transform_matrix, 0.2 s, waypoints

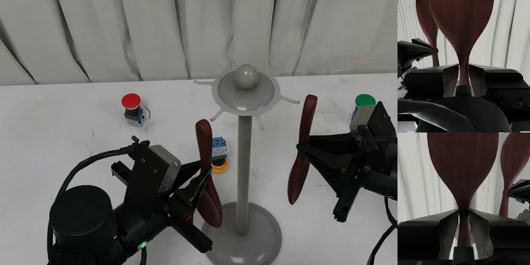R 412 -79 313, 47 88 -6, -88 47 1, 14. L 370 63 311, 74 -67 -8, 67 74 2, 14. Camera -17 22 856, 64 7 -77, 4 -100 -5
right matrix: -0.038 -0.883 0.468 0.412 -0.050 0.470 0.881 -0.079 -0.998 0.010 -0.062 0.313; gripper: 0.014
left matrix: -0.044 0.672 0.740 0.370 0.064 0.741 -0.669 0.063 -0.997 0.018 -0.075 0.311; gripper: 0.014

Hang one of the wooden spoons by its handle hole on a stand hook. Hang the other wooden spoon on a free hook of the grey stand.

right matrix: -0.038 -0.883 0.468 0.411 -0.050 0.469 0.882 -0.079 -0.998 0.011 -0.062 0.313; gripper: 0.000
left matrix: -0.021 0.665 0.746 0.371 0.057 0.746 -0.663 0.063 -0.998 0.029 -0.054 0.319; gripper: 0.000
